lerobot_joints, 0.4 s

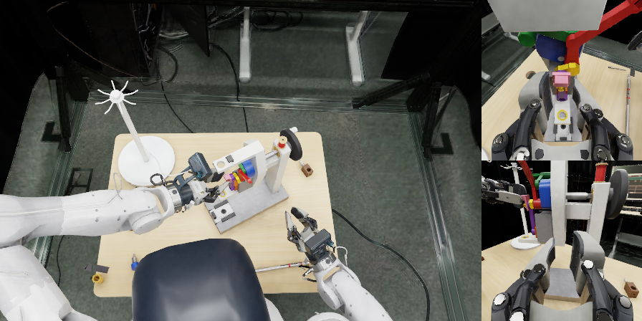R joints -139 -30 93 -124 -52 -3 -38, 351 -210 260, 79 53 29, 55 -83 1, 18. L joints -16 -51 42 -116 -4 8 21, 434 -27 298, 46 -85 -26, -88 -48 0, 25. Camera 17 -44 1255, 44 -3 -90, -1 -100 2
{"right_j1.pos": -138.8, "right_j2.pos": -30.3, "right_j3.pos": 92.9, "right_j4.pos": -123.9, "right_j5.pos": -51.7, "right_j6.pos": -2.5, "right_j7.pos": -37.7, "right_grip.pos": 15, "left_j1.pos": -16.5, "left_j2.pos": -50.9, "left_j3.pos": 42.3, "left_j4.pos": -115.6, "left_j5.pos": -4.3, "left_j6.pos": 7.8, "left_j7.pos": 21.5, "left_grip.pos": 20}

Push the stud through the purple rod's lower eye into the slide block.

{"right_j1.pos": -123.9, "right_j2.pos": -23.7, "right_j3.pos": 87.2, "right_j4.pos": -109.8, "right_j5.pos": -62.3, "right_j6.pos": -11.5, "right_j7.pos": -43.6, "right_grip.pos": 15, "left_j1.pos": -17.8, "left_j2.pos": -48.2, "left_j3.pos": 43.6, "left_j4.pos": -117.6, "left_j5.pos": -3.1, "left_j6.pos": 7.2, "left_j7.pos": 21.4, "left_grip.pos": 20}
